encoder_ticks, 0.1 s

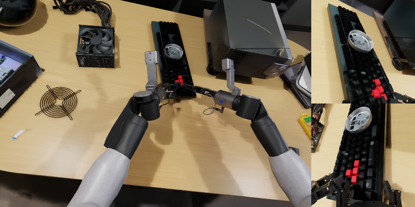R joints 17 25 -23 -86 66 42 -13, 555 -107 44, 63 47 -61, 16 -85 -50, 70. L joints -23 11 34 -80 -62 34 20, 565 -8 43, 65 -49 -58, -20 -85 48, 70. Camera 135 205 726, 44 -19 -88, -7 -98 18
2245,2331,1788,1071,2799,2526,1906,70,1786,2175,2440,1136,1338,2438,2271,70

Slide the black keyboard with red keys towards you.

2185,2302,1805,984,2829,2552,1848,70,1837,2219,2431,1050,1314,2464,2262,70
